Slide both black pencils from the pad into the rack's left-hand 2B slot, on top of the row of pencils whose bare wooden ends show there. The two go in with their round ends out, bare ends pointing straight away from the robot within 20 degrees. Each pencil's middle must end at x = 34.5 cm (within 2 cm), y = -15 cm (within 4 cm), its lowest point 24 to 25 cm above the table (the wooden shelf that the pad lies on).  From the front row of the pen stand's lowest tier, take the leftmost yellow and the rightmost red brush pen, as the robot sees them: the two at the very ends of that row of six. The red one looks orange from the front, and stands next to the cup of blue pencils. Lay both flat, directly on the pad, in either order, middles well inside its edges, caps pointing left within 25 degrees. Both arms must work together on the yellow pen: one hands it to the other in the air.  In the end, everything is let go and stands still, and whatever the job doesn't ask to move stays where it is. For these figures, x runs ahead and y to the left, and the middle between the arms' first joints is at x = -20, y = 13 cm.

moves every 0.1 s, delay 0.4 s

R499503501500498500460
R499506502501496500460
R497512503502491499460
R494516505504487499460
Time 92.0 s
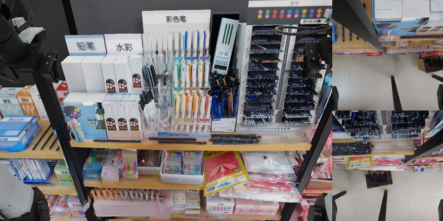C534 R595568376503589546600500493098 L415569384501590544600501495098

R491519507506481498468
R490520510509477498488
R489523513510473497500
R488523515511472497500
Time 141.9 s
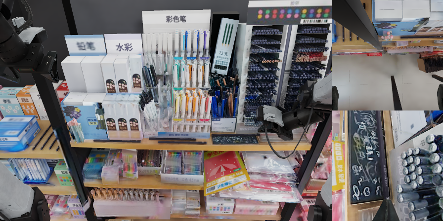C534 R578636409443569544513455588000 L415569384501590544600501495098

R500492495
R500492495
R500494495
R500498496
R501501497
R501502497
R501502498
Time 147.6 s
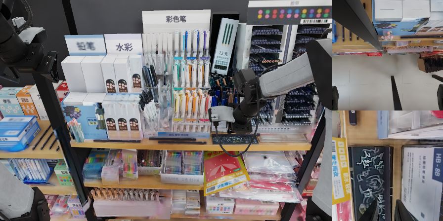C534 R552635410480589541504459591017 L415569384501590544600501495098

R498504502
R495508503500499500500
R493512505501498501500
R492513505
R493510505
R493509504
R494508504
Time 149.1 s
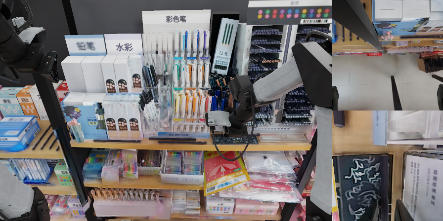C534 R550642414480588543502457590017 L415569384501590544600501495098

R497500501
R497500501
R497500501
R497500501
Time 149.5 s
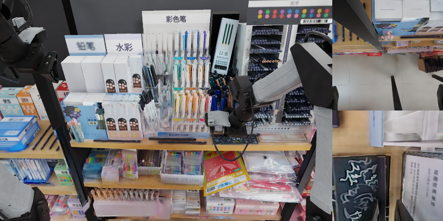C534 R550642414480588543502456590017 L415569384501590544600501495098

R498500501
R498500501
R498500501
R498500501
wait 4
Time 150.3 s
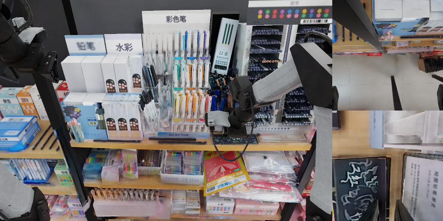C534 R549642414479588543502456590017 L415569384501590544600501495098

hold
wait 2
R501503501
R501506500500501499500
R501506499
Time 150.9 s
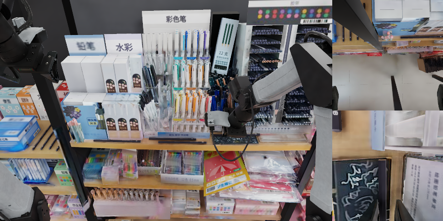C534 R549642414478588543502456590017 L415569384501590544600501495098

R501507498498501499500
R502508497
R502508497
R502508497497501499500
R502508497497501499500
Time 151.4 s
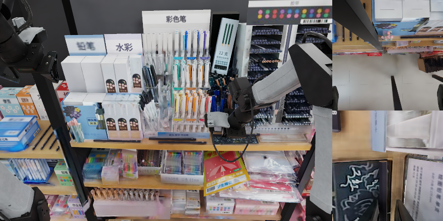C534 R549643415478587543502456590017 L415569384501590544600501495098

R502509496497501499495
R502509496497501499495
R502509496497501499493
R503509496497501498500
R503509496497501498500
R503508496497501498500
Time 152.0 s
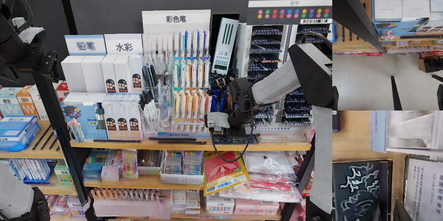C534 R549644415478587543502456590013 L415569384501590544600501495098

R503509496497501498500
R503509496497501498500
R503509496497501498500
R503509496497501498500
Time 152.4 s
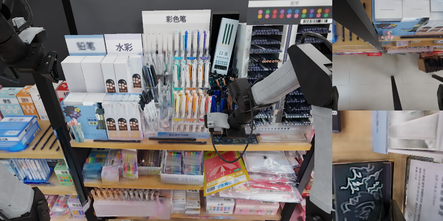C534 R549644415477587543502456590008 L415569384501590544600501495098

R503509496497501498500
R503509496497501498500
R504509496497501498500
R503509496497501498500
R503509496497501498500
R503509496497501498500
R503509496497501498500
R503509496497501498500
R503509496497501498500
R503509496497501498500
R503509496497501498500
R503504496497501498500
R503499496498501498500
R503492492499501499500
R502485489500502499500
R501484481
R500482475500502500500
R499487475
R500493480499503500500
R502500485
R503504489
R503503492
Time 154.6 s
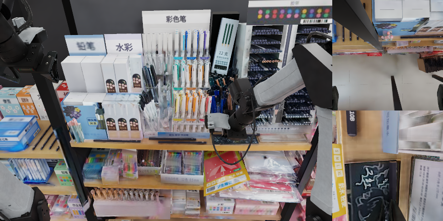C534 R548641410477587544502455589008 L415569384501590544600501495098

R502503493
R502502493
R503502492
R503502491498501498511
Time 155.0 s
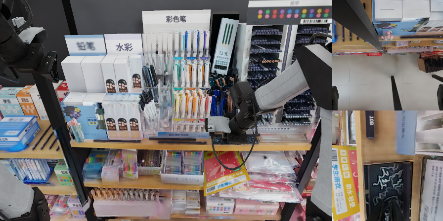C534 R548643408476587544504456589008 L415569384501590544600501495098

R504502491497501498511
R504502490497501498506
R503502490497501498500
R504502490497501498500
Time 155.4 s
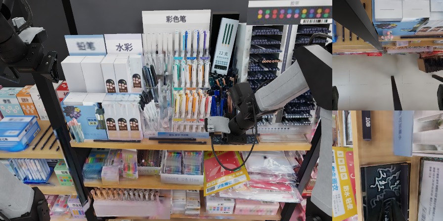C534 R547643408476586546505454589012 L415569384501590544600501495098

R504502490497501498500
R503498492498501498500
R503494493
R504484492500501499500
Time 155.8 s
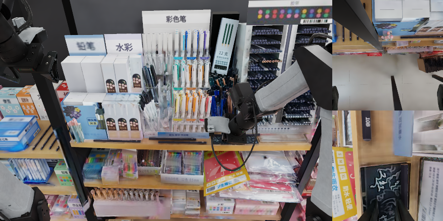C534 R547643408476585546505454588018 L415569384501590544600501495098

R504475493502501499500
R509463488502501500500
R514458483501501501500
R525464476497500503500
R535474470493498506500
R532487469490497506500
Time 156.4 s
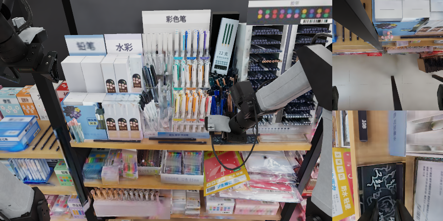C534 R547638409475583549505450587018 L415569384501590544600501495098

R531494466488495508500
R529496465488493511500
R531493464488492514500
R521492470491493511500
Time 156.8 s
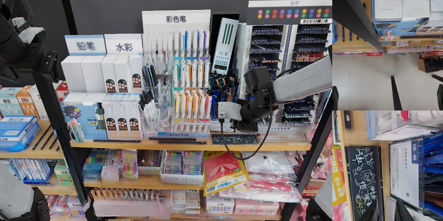C534 R557627407472581552511449585018 L415569384501590544600501495098

R518491472491491512500
R517489476492490514500
R520490478492492514500
R518502483491494513500
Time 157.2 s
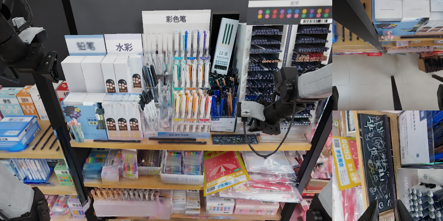C534 R571628401464582545515458589018 L415569384501590544600501495098

R506509485491492512500
R498508488493493510500
R495506492494495507500
R494503494496497505500
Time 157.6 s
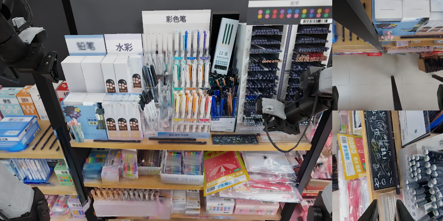C534 R580626400455579541516462591018 L415569384501590544600501495098

R493504497496497504500
R494505497496498504500
R495503498496499503500
R495500497497499503500
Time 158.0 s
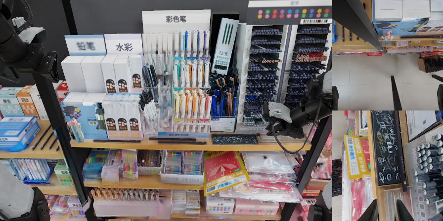C534 R581630400449578537513465593018 L415569384501590544600501495098

R495499497497499503500
R494501498497499503500
R494502498497499503500
R493500496496499503500
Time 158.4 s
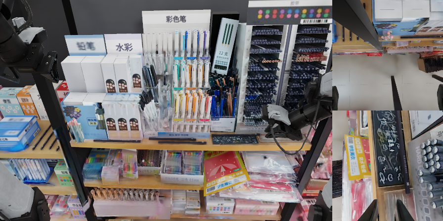C534 R581633401448578536513466593018 L415569384501590544600501495098

R493497494496499503500
R493496493496499503500
R493496492496499503500
R493496492496499503500
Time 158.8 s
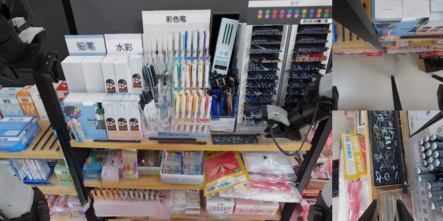C534 R582635403448578536513465593018 L415569384501590544600501495098

R493496492496499503500
R493496491495499503500
R493496491495499503500
R493496491495499503500
R493496491495499503500
R492497491495499503500
R492497491495499503500
R493497490495499503500
R493497490495499503500
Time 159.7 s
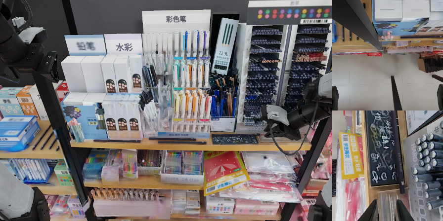C534 R581635404448577537512464593018 L415569384501590544600501495098

R493497490495499503500
R488495490495500502500
R482493490496500500500
R469489489497501495500
R461485487498502490500
R458479488499504486500
R462478491500506484500
R468483492499508483500
R470490494499509482500
R473495496499510482500
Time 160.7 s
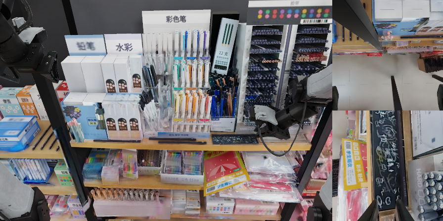C534 R568632403452580536506462592018 L415569384501590544600501495098

R485496497499509486500
R495499505500509488500
R501502512501509490500
R501505512500507492500
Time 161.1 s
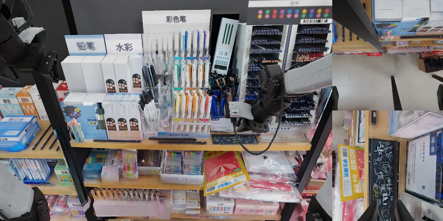C534 R553629403465586538500459591018 L415569384501590544600501495098

R501509509499504494500
R503507507499503496500
R505505507499503497500
R504503506500503497500
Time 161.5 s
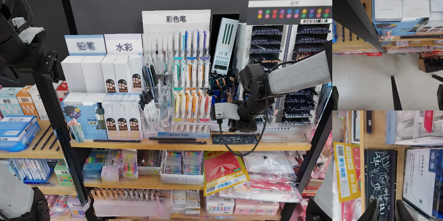C534 R550630406475588542502457590018 L415569384501590544600501495098

R504503505499502497500
R505501503499502498500
R504501503
R504501502
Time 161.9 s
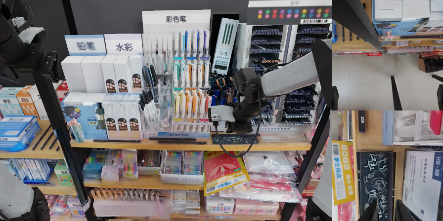C534 R550633409478588542502458591018 L415569384501590544600501495098

R503502502
R504500500
R504498499
R504497498
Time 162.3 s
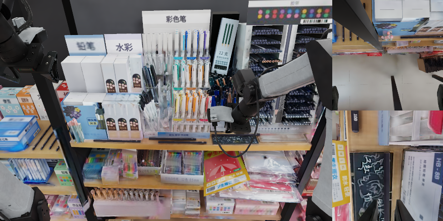C534 R550635410478588542502457590018 L415569384501590544600501495098

R504497498
R504497498498501498500
R504497497498501498500
R504498497498501498500
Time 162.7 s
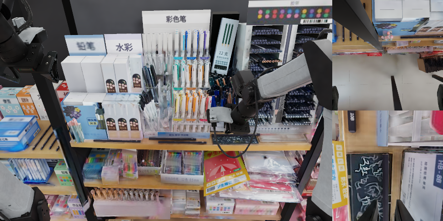C534 R549636411478588543502457590018 L415569384501590544600501495098

R505498496498501498500
R505498496498501498500
R505498496498501498500
R505498496498501498500
R505498495498501498500
R505498496498501498500
R504498496498501498500
R503498497
R503498497
R503497497
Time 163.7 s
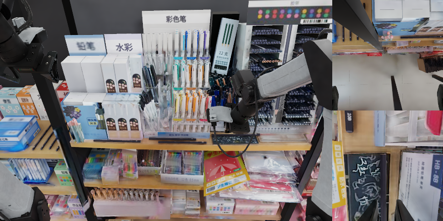C534 R550636411478588543502457590018 L415569384501590544600501495098

R503498497
R503498496
R501501498
R500505500499500500500
R499509502
R498512504500499501500
R498511504
R498508504
R498507504501499501500
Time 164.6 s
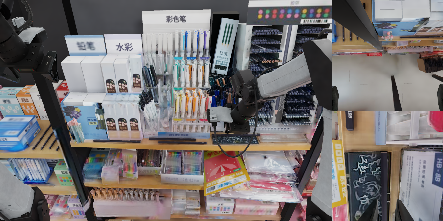C534 R550637411479588542502457590018 L415569384501590544600501495098

R498507504
R499506504501499501500
R499504504502499501500
R499501503
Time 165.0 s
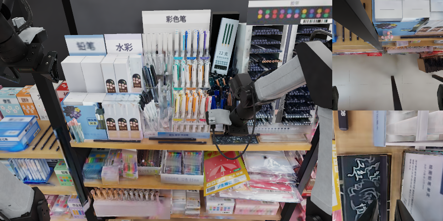C534 R549640413479588543502456590018 L415569384501590544600501495098

hold
hold
hold
hold
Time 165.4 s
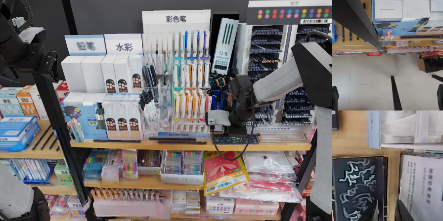C534 R549641415479587544502455589018 L415569384501590544600501495098

hold
R500505498499500501500
R501508496497500500500
R501510494496500500500
R501511493495500499500
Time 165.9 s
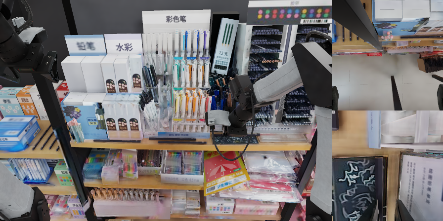C534 R549641415478587545502455589018 L415569384501590544600501495098

R501511492495500499500
R502509493495500499500
R502508493495500499500
R502509492495500499500
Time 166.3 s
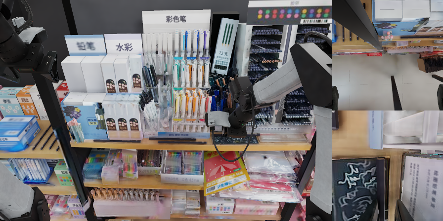C534 R549643415478587544502455590018 L415569384501590544600501495098

R502509492495500499495
R502509492495500499495
R502510492495500499492
R502510491495500499493
R503509491495500498495
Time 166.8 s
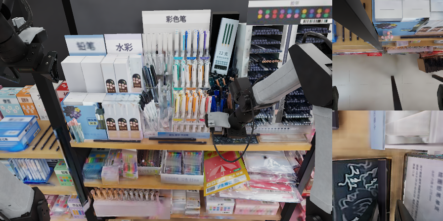C534 R549643415477587544502456590016 L415569384501590544600501495098

R503509491495501498495
R503509491495501498495
R503509491495501498495
R503509491495501498505
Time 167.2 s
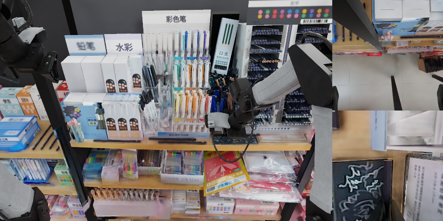C534 R549644415477587543502456590006 L415569384501590544600501495098

R503509491495501498500
R503509491495501498500
R503509491495501498500
R503509491495501498500
R504509492495501498500
R504508493496501498500
R503507494496500499500
R503507493496500499500
R502507493496500499500
R502507493496500499500
R502507493496500499500
R503507494496500499500
R502507493496500498500
R502507493496500499500
R502507494496500499500
R503503494497500499500
R502498493
R502491490499500499500
R501484487500501500500
R501482481
R500481478
R497481484
R495484489503500502500
R495486494505500502500
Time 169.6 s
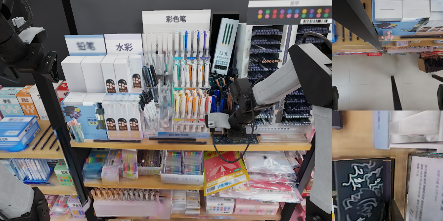C534 R550644412478588542503458591006 L415569384501590544600501495098

R495486497505500502500
R495489499505500502500
R495491500505499502500
R495494500505499501500
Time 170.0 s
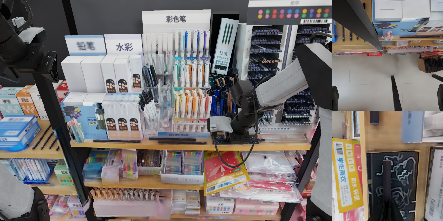C534 R550644406479590539504461592006 L415569384501590544600501495098

R495495500504499501500
R495497500504498501500
R496497499503498501500
R496497499503498501500
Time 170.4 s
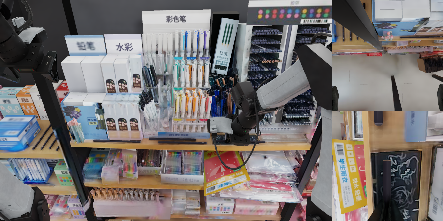C534 R550644406479589541505460591006 L415569384501590544600501495098

R496497499
R496496498
R496496498
R496497498
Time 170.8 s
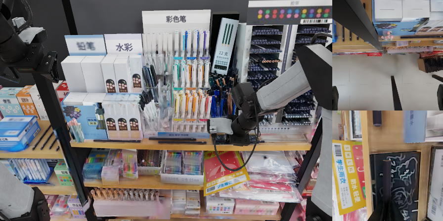C534 R550644406479588542505458591006 L415569384501590544600501495098

R496496498
R496496498
R496496498
R496496498
R496497498
R496496498
R497496498
R497497498
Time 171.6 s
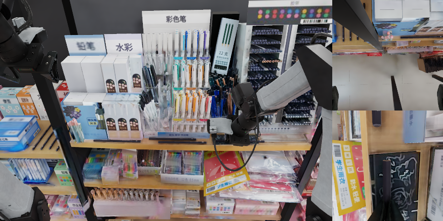C534 R550644406479588543505458590006 L415569384501590544600501495098

R497497498
R495496499
R494496500
R493495501
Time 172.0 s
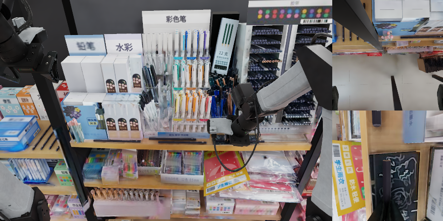C534 R550644406479588543505457590006 L415569384501590544600501495098

R492495502
R493495502500499501514
R494495502500499501513
R495495502500499501509
R495497501
R496497501
R496497500
R496494501
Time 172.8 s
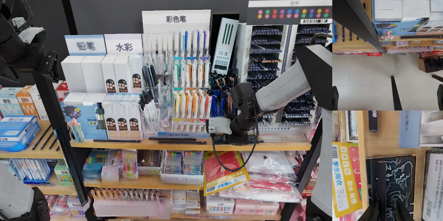C534 R549643407479587544505456590018 L415569384501590544600501495098

R496490502501499502500
R496481503503499502500
R496471503505499503500
R500460500505499503500
R503451498507499504500
R511449496506499507500
R517453492504498509500
R528463488501498511500
R531471485499496514500
